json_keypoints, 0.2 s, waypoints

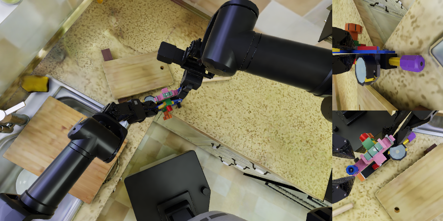R 504 -135 172, -3 9 -100, 79 -61 -8, 35. L 485 -32 83, 2 -70 -71, 100 2 0, 6. Camera 363 79 799, 13 -20 -97, -36 -92 14
{"right": {"points": [507.7, -144.9, 291.5, 482.6, -117.8, 174.2, 525.5, -151.3, 170.0]}, "left": {"points": [483.2, 52.3, 168.5, 498.1, -31.8, 83.3, 472.1, -32.4, 83.2]}}

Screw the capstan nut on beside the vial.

{"right": {"points": [508.7, -146.9, 293.9, 480.2, -126.8, 175.7, 531.7, -148.5, 172.8]}, "left": {"points": [481.3, 53.3, 166.1, 493.6, -30.3, 80.3, 473.6, -30.9, 80.4]}}
